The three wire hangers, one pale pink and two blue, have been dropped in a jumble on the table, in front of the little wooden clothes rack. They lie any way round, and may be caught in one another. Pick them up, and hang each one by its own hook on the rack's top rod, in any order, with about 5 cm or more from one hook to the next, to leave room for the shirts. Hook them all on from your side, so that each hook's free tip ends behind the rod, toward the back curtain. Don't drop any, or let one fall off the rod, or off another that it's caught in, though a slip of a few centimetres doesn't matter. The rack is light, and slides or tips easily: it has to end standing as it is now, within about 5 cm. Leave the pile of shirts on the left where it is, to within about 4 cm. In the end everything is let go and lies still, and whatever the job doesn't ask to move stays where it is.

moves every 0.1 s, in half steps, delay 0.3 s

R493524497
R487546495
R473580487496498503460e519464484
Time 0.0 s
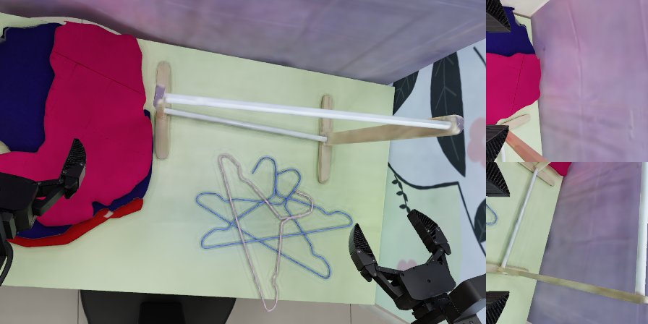C577 R596654239483557581598500521105e582615108 L458657272515560578598502479106e427643155

R466600483496498503460e532462487
R457612472494496501460
R453610471495496503460
R449602470496496503460e525492503
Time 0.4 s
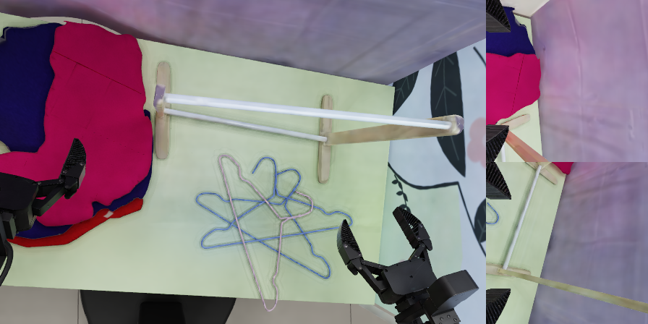C577 R593666238483556581598498521085e583612106 L458657272515560578598502479106e427643155

R448598466496496503463e534492505
R439594452494492501476
R438586448494494501489
R432572441496496503500e508492498
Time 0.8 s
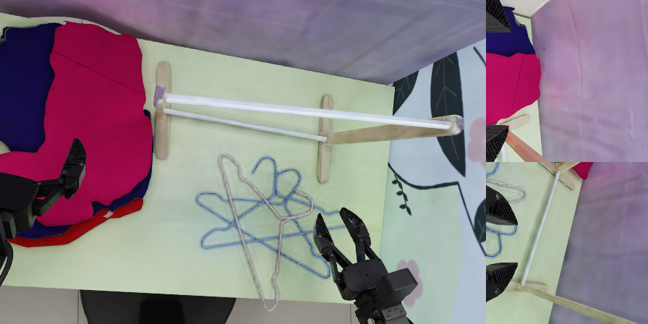C577 R586684234482557580597498523039e586610106 L458657272515560578598502479106e427643155

R429562435496494501500e516488499
R424560428494492501500
R426556430494494501500
R438556439494494501500e503506504
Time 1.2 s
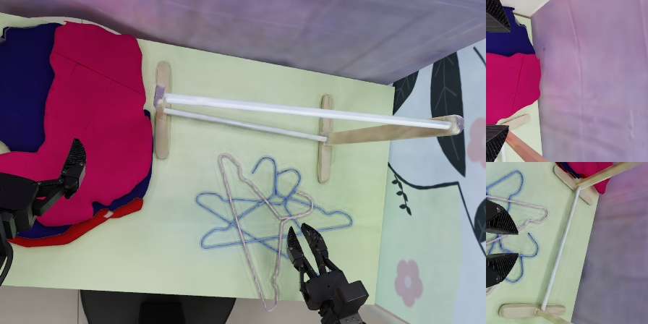C577 R573699224479558578596498527022e587609106 L458657272515560578598502479106e427643155

R449554451496496503500e515514511
R463544471
R471536479498496500500
R488518492
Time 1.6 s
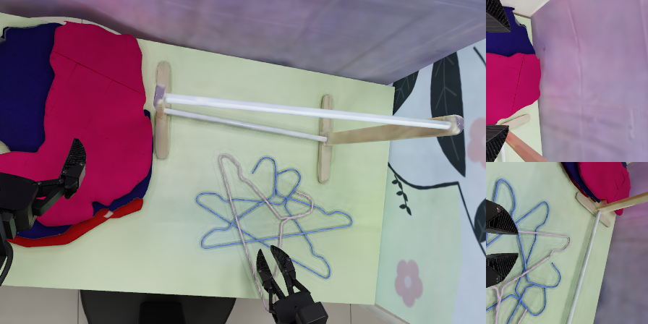C577 R560710212476561576595499531022e587609106 L458657272515560578598502479106e427643155

R498506498e509504504
hold
hold
hold
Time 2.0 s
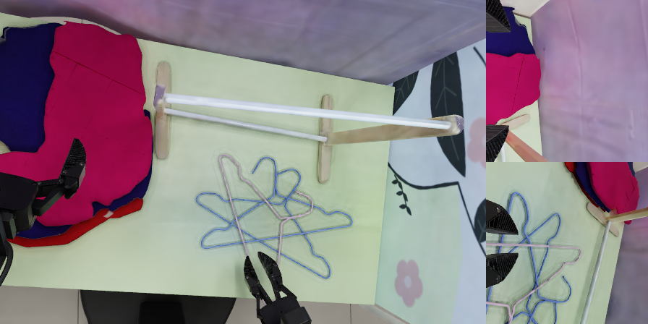C577 R556716208474561575594500533022e587611107 L458657272515560578598502479106e427643155

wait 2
R500516500
R500532500
R500546500
R498552502
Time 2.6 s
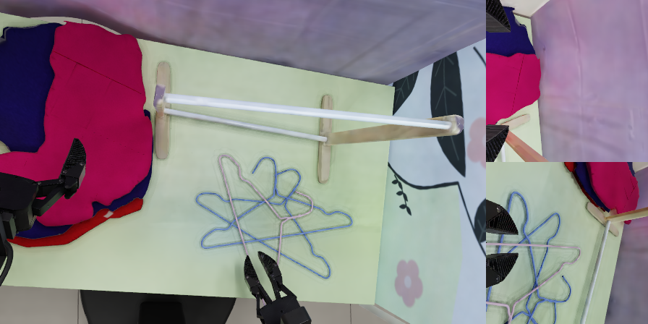C577 R556717208474561575594500533022e588612108 L458657272515560578598502479106e427643155

R498552502e508538529
R498546502e512534530
R498536500
R498526500
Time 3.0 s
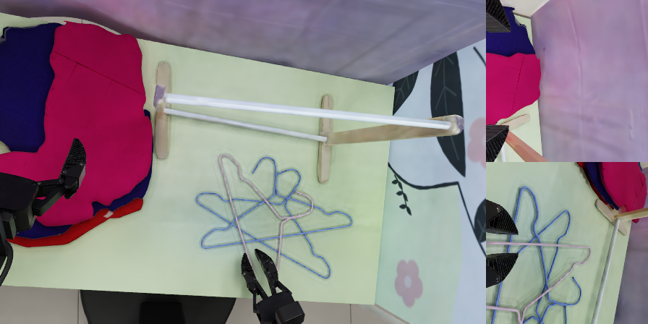C577 R556727208474561575595500533022e587619112 L458657272515560578598502479106e427643155

R500516500
R498508500
R498504500500500500477
R498502500500500500477e511500504
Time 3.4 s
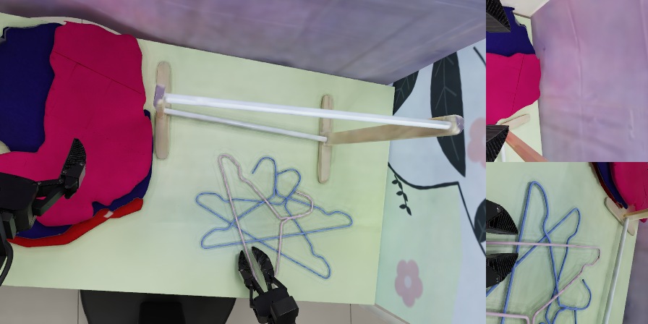C577 R556732208474561575594500533022e588623116 L458657272515560578598502479106e427643155

R498500498500500500486e511500504
hold
hold
hold
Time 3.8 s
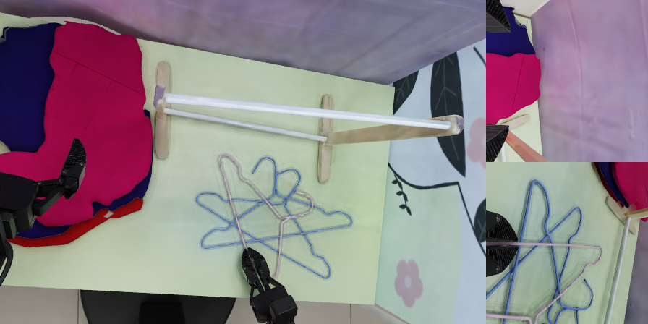C577 R556733209474561575595500533004e588624116 L458657272515560578598502479106e427643155

R500492500
R500486500
R502472500
R504460499
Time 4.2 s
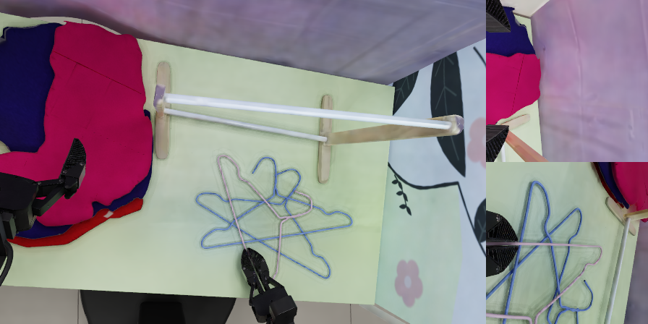C577 R556732209474561575594500533004e589623116 L458657272515560578598502479106e427643155

R504460497
R502468498
R502484498
R502494500
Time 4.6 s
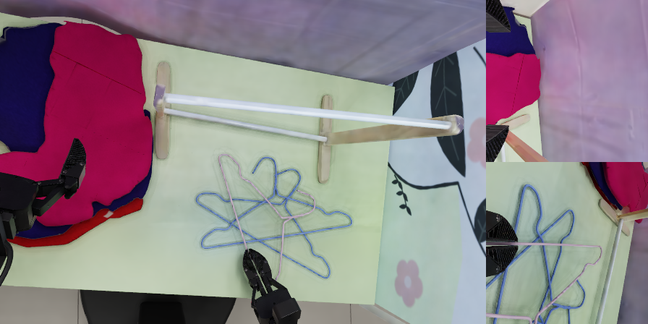C577 R556727209474561575594500533004e591620114 L458657272515560578598502479106e427643155

hold
hold
hold
hold
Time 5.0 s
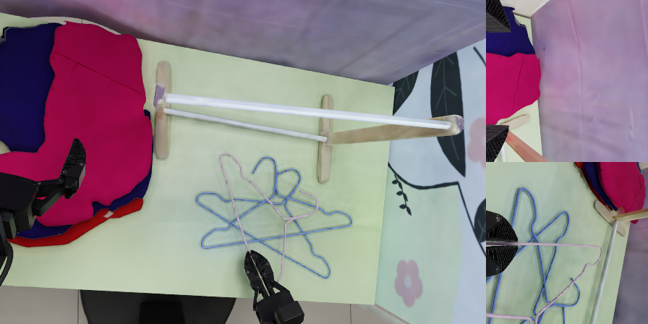C577 R556724209474561575594500533004e592617112 L458657272515560578598502479106e427643155

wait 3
R506480509503502493497
R512460520505504487497
R520448535510506478497
R529444543512508469497
R529442543514510468497
R531444541514510468497
R532448536511510467497
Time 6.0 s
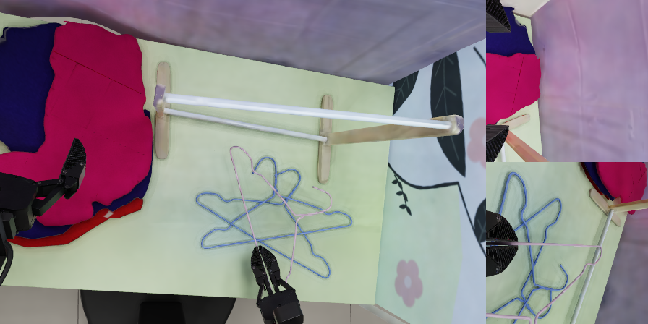C577 R560716214485560578594485529004e591614110 L458657272515560578598502479106e427643155

R532448534511510467497
R531448530511510467497e498502500
R530448528510508467497e505506505
R527446531510506467497
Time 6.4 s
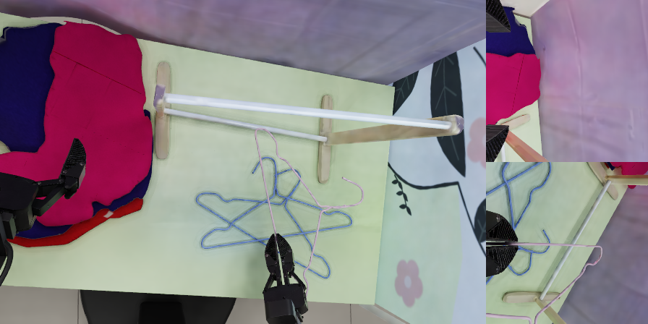C577 R569704223508553585588456519004e587613108 L458657272515560578598502479106e427643155

R533446530511508467497
R534448528511508467497
R534448526510508467497e501520512
R534448526509508465497e506522517
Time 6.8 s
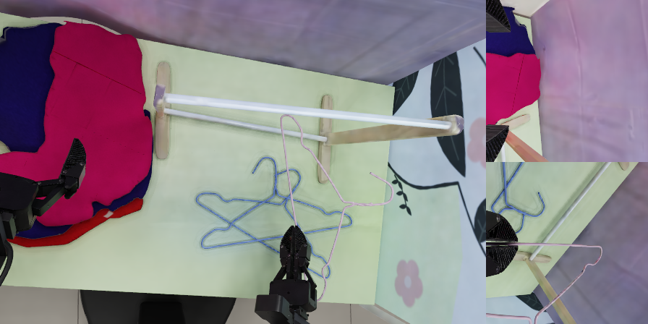C577 R576693228526542587574434510004e586614109 L458657272515560578598502479106e427643155

R530446528509506465497
R532448526507508466497
R534446526507508466497
R532446526509508465497e510530527
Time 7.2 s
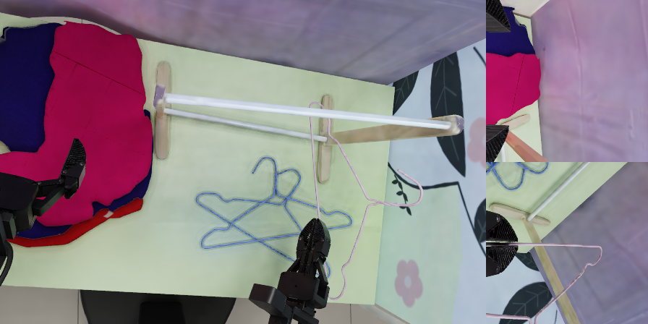C577 R585683232540528587555416502004e585618111 L458657272515560578598502479106e427643155

R532446526509508465497e515534532
R529446529507506466497
R529446529507506466497
R524454526506506470497
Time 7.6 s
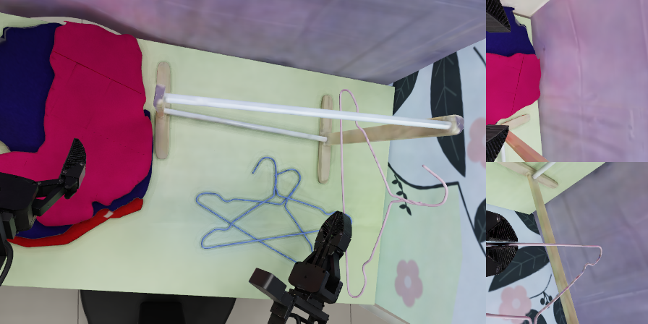C577 R592673236550514585534406495004e584622114 L458657272515560578598502479106e427643155

R521462522505506474497
R514472518502504481497e516520527
R509480514501502485497e519516525
R501488512502500491497
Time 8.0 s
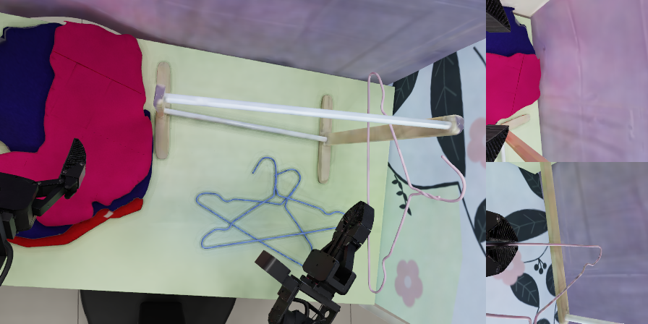C577 R598662241556497583510401490004e585628119 L458657272515560578598502479106e427643155

R499498506
hold
hold
hold
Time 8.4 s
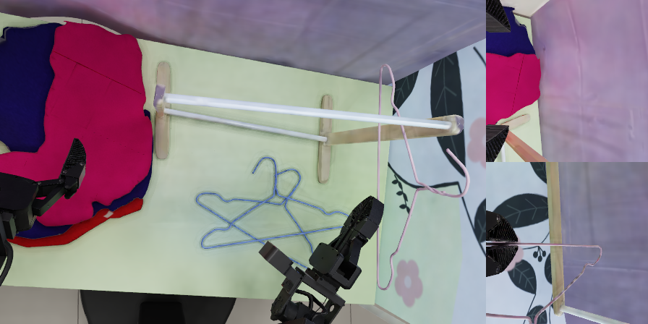C577 R600659243557492582501401489004e587631123 L458657272515560578598502479106e427643155

R497500515
R498500527
R494500542
R495502552500498500497
R494506559e506532550
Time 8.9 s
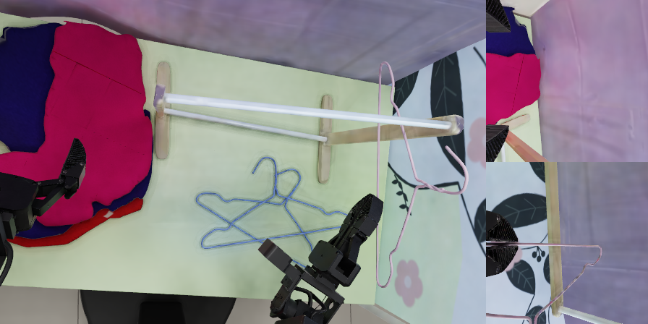C577 R600659245557491582501401489004e587632125 L458657272515560578598502479106e427643155

R496508558
R495522552
R497534544
R498538529
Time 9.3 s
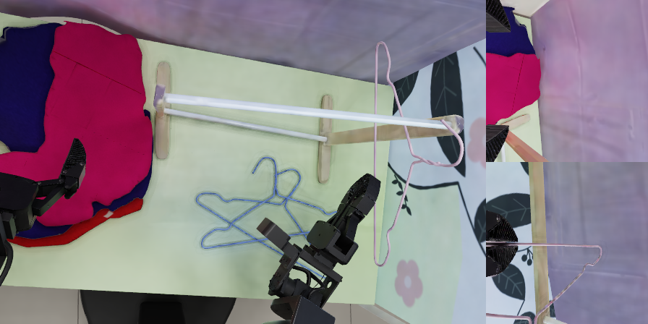C577 R599660255556492582501401489004e587638132 L458657272515560578598502479106e427643155

R500536520
R501530512e503508522
R502524510e508506519
R500512508
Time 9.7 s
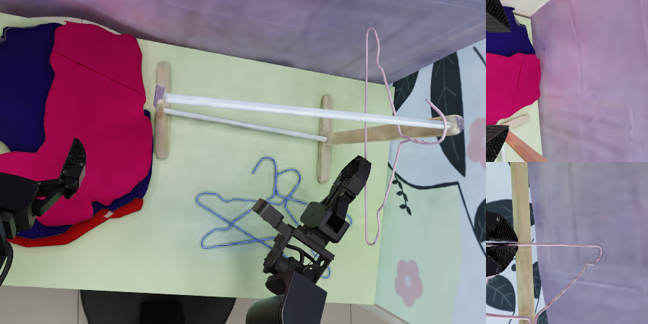C577 R598667262556491583501401489004e585642140 L458657272515560578598502479106e427643155

R499510504
R498506502
hold
hold
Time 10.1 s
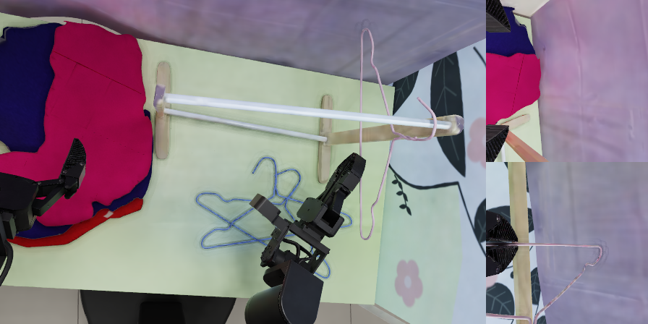C577 R598671263556491582501401489004e585643142 L458657272515560578598502479106e427643155

hold
R500500500500500502525
R498500498500500500525
R498498498500500500519
R498500498500500500507
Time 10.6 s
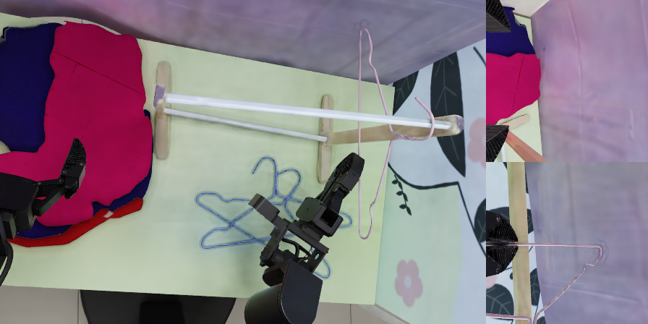C577 R598672264556492582501401489005e585644143 L458657272515560578598502479106e427643155

hold
hold
hold
R485504479
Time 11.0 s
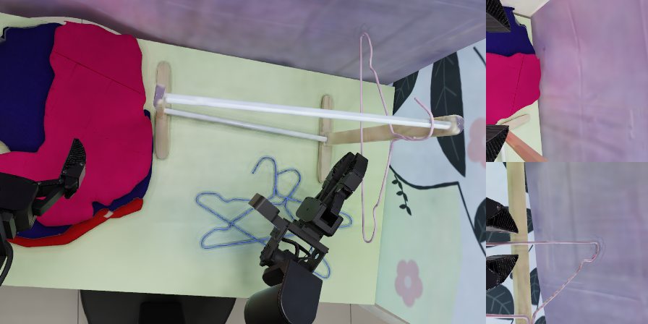C577 R598672264556491582501401489026e584644143 L458657272515560578598502479106e427643155

R473506459
R463524440493498506500
R461534431486496511500
R478546452477494519500e530474467
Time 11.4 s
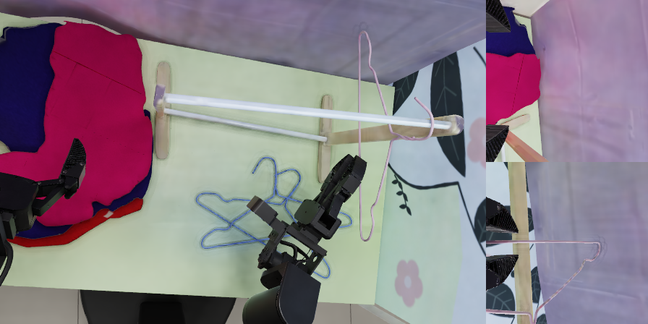C577 R596672261556491582501401488026e584643141 L458657272515560578598502479106e427643155

R497556476472490524500e552476485
R502548489474488522500
R497552486472490522500
R492552483472490522500
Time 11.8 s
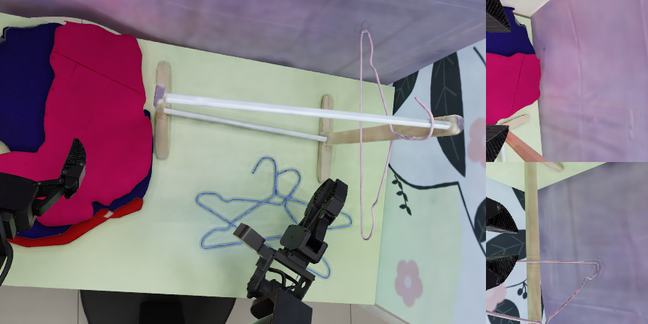C577 R591680251553507584512401501026e585639134 L458657272515560578598502479106e427643155

R490550480474488522500
R483550477474486524500
R481548475472488524500
R478546472474486522500
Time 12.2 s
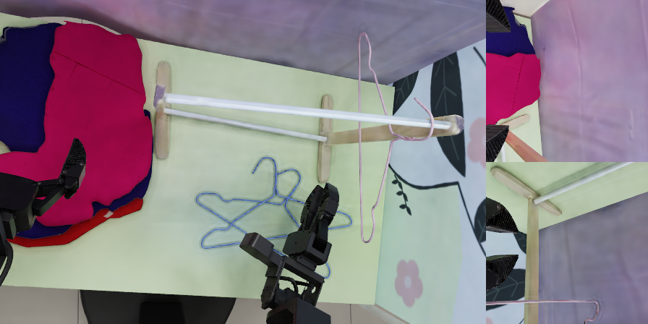C577 R589692248543533584527407523026e595634132 L458657272515560578598502479106e427643155

R473544471476486521500
R470546465474486522500
R464542467474484524500
R462540463476484523500
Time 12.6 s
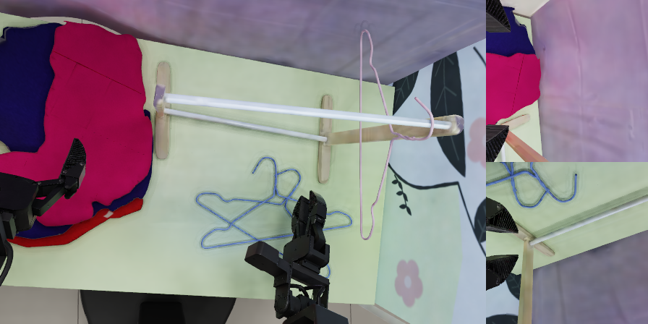C577 R584703242527556579540419544026e603629131 L458657272515560578598502479106e427643155

R462536463476484521500
R459534460476482523500
R457530462478482523500
R456530458478482523500
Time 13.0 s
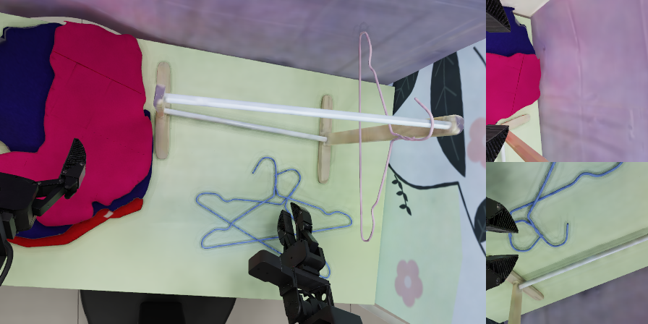C577 R576713234507573568546437562026e610624132 L458657272515560578598502479106e427643155

R455528458478480523500
R456524458480480523500
R457522460481480524500
R457518462481478524495
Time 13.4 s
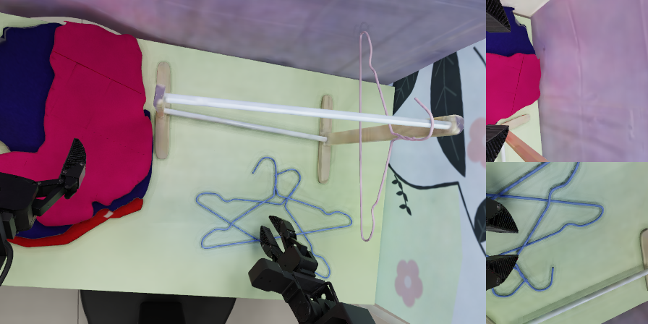C577 R565719225484583554547458578026e616620134 L458657272515560578598502479106e427643155

R460514467485478524495
R461510469485478526500
R462508467485478526500
R468504472487478525500
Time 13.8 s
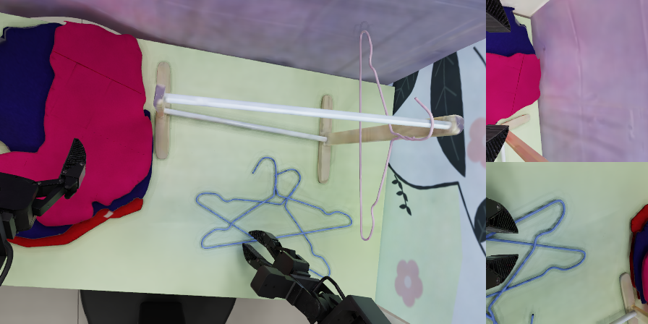C577 R554723216461584537539479589025e621617138 L458657272515560578598502479106e427643155

R468502474489478525500
R478500482491476526500
R481496486492476528500
R496494499495478526500
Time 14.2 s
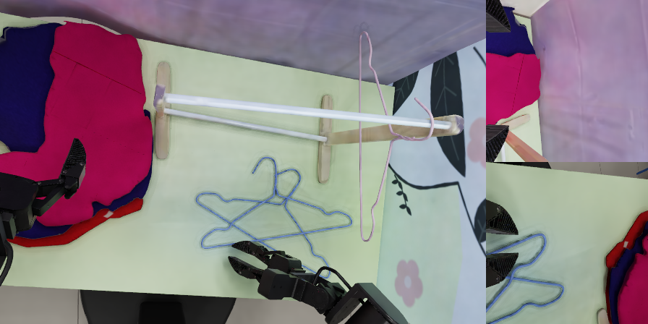C577 R545724209440577520527495596022e623618143 L458657272515560578598502479106e427643155

R499492504498478527500
R516488517502476528500
R528486527504478528500
R538490535505484522500
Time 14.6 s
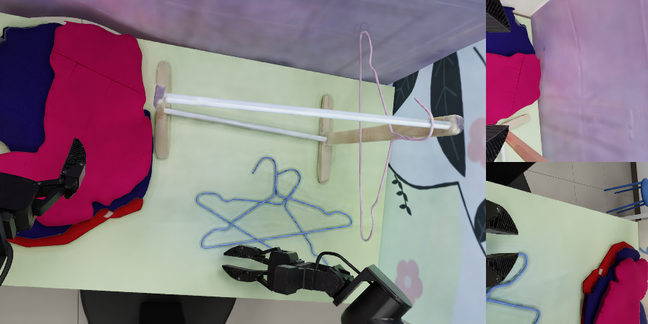C577 R541722205423563504509505600022e622623150 L458657272515560578598502479106e427643155

R538492537506488517500
R531494530504492511500
R524496526504494507500
R511496512
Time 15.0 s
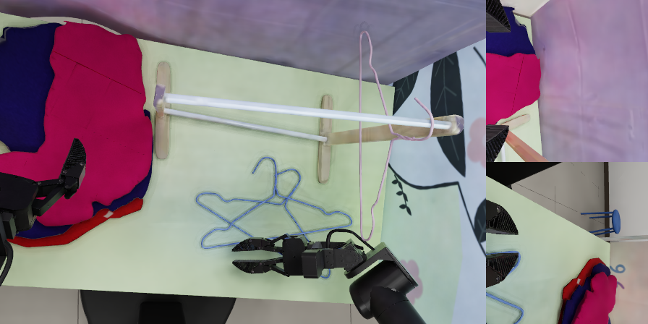C577 R546718208412547492492503600022e618630159 L458657272515560578598502479106e427643155

R504500507
hold
hold
R496516501
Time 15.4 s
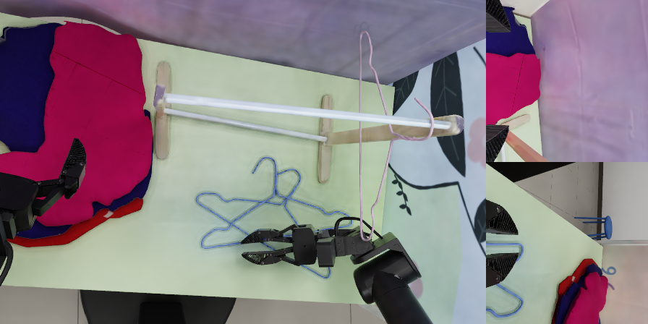C577 R550718212411543489489501599022e615634165 L458657272515560578598502479106e427643155

R492532500
R487546499
R490550500
R490548502
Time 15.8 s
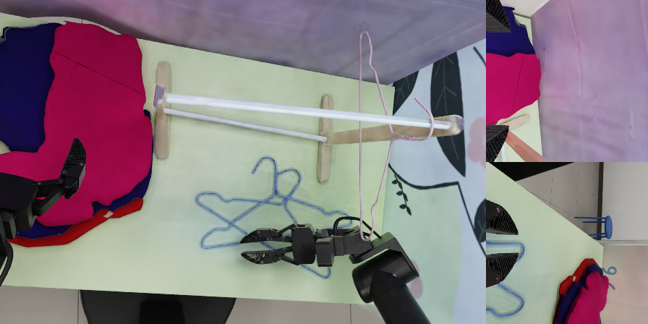C577 R550720212410543490489500599022e613635166 L458657272515560578598502479106e427643155

R493544504
R495534503
R496526503
R498516502
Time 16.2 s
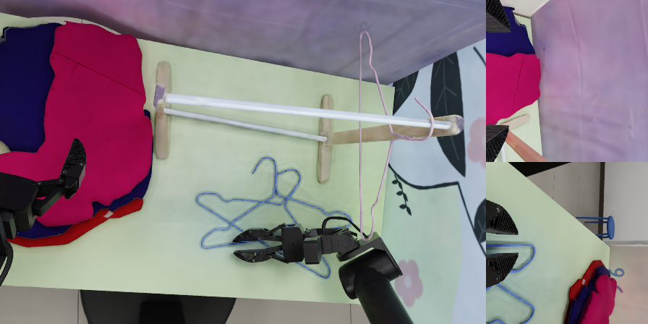C577 R547729211410543489488500599022e604641173 L458657272515560578598502479106e427643155

R499510504
R502508500500500498477
R504508499497502496477e501500496
R505508497497502496486
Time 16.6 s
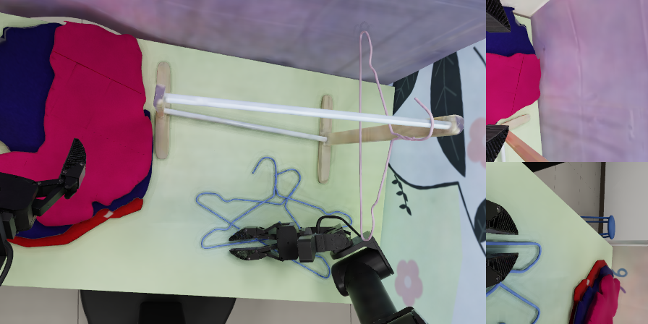C577 R546733212410542490488499599022e596645181 L458657272515560578598502479106e427643155

R507506494e500500500
R507506494
R507506494
R507498494
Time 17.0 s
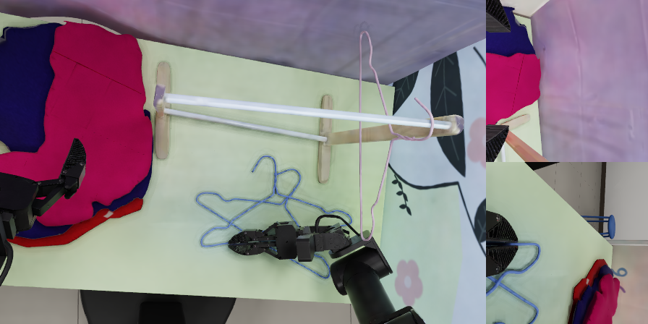C577 R545733212410542490488498599004e596645181 L458657272515560578598502479106e427643155

R507490494
R507474492
R502458498
R500460498
R499466496
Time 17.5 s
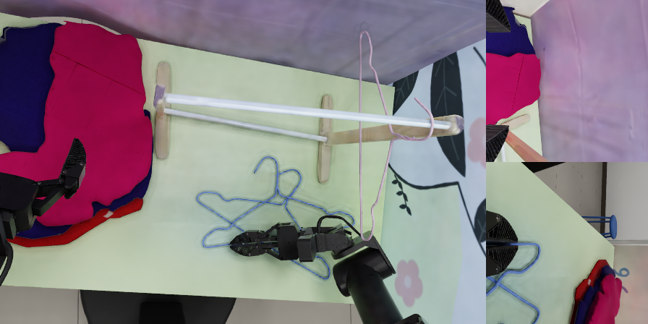C577 R546732212411544490489500599004e600643176 L458657272515560578598502479106e427643155

R499482496
R502494498
hold
hold
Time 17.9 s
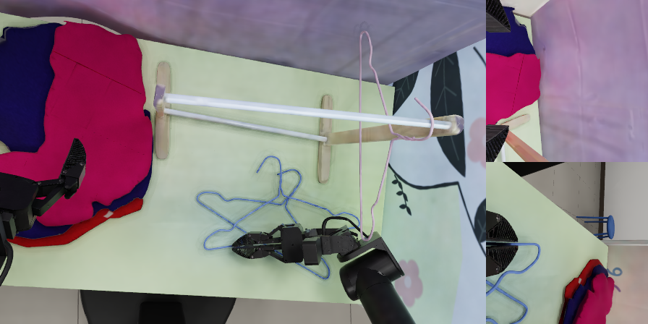C577 R546725212411543490488500599004e608639168 L458657272515560578598502479106e427643155

hold
R499484504500504500497
R495468507502506502497
R479460517513516501497
R463460530519526502497
R459462531521528502497
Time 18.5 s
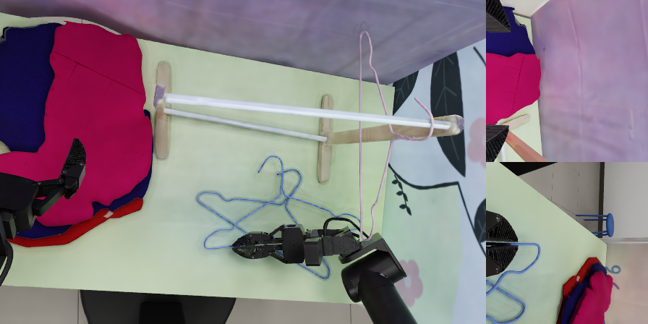C577 R546723212410543492490500600004e610637165 L458657272515560578598502479106e427643155

R463466536521530502497
R467466538520532500497
R469464539522532497497
R476462540522530497497
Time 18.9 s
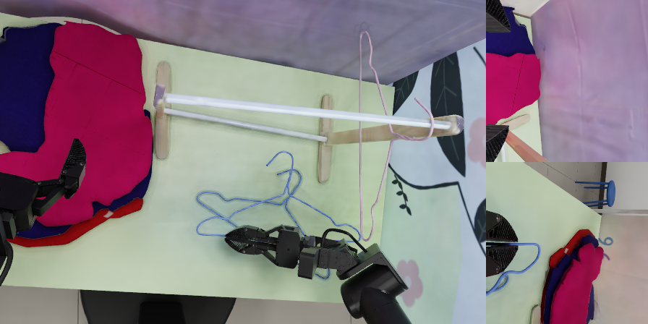C577 R539714222411542519513484598004e613633154 L458657272515560578598502479106e427643155

R481462545522530497497
R486462548521532494497
R487460548523532493497e458500447
R494456548523530493497
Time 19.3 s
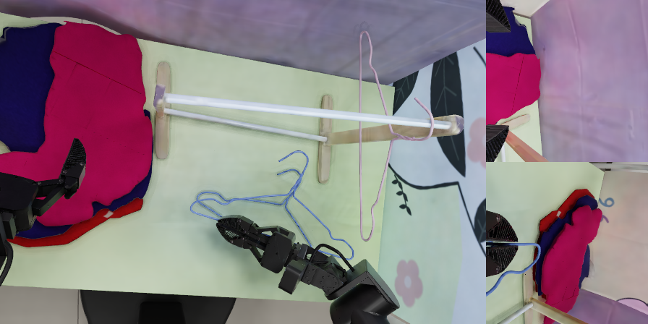C577 R534708230418540542532469590004e610631144 L458657272515560578598502479106e427643155

R500458551521532492497
R507456552520532488497
R508456549520530488497
R515454552520530488497
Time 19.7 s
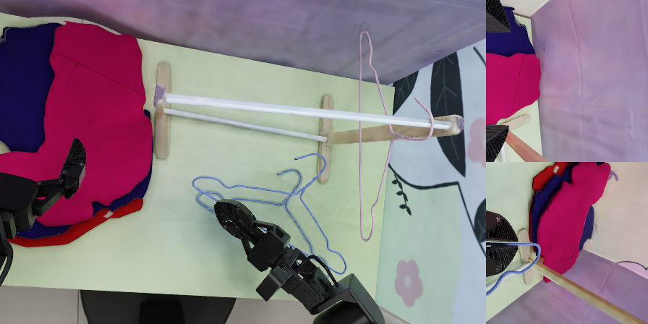C577 R533701241433535566548453574004e603632135 L458657272515560578598502479106e427643155

R519456553519530486497
R523454552519530484497
R525452550519530484497
R526452548519528484497
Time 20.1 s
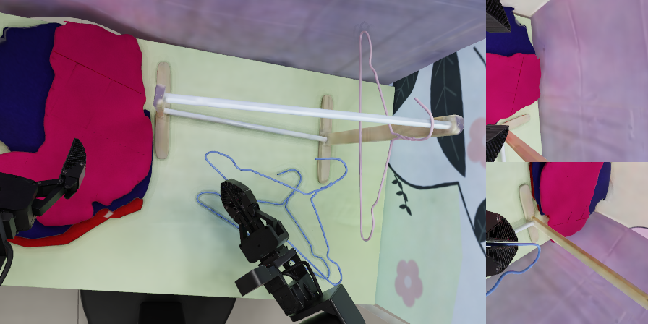C577 R536692252454530584557438554004e593633129 L458657272515560578598502479106e427643155

R530454547517528482497e475514507
R537452548516530480497e485516517
R535446548516526478497
R538448547514526479497
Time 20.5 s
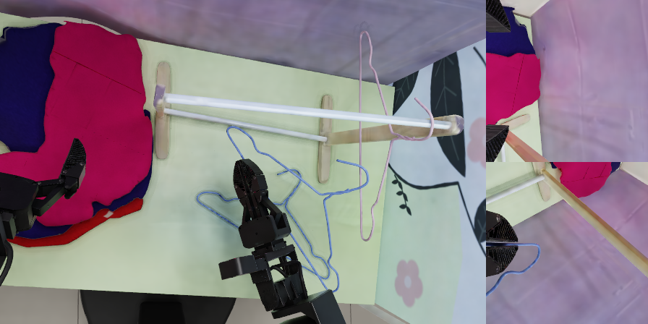C577 R543684262478523595556424532004e583635127 L458657272515560578598502479106e427643155

R544448546515528476497
R548450543513526475497e497526544
R549454541511526475497e513528552
R547446541513524473497
